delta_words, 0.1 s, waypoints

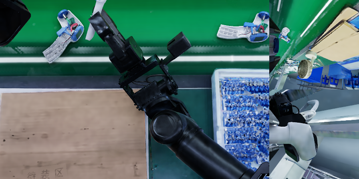R -67 627 379, -60 -52 61, 3 75 67, 40. L -61 599 469, 75 53 41, 35 -83 43, 44. Camera 841, 1 94 33, 100 -1 0

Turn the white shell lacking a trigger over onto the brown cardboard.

R right 8 up 2 near 2 tipaway 0 open 23 L left 4 near 2 tipaway 1 close 22
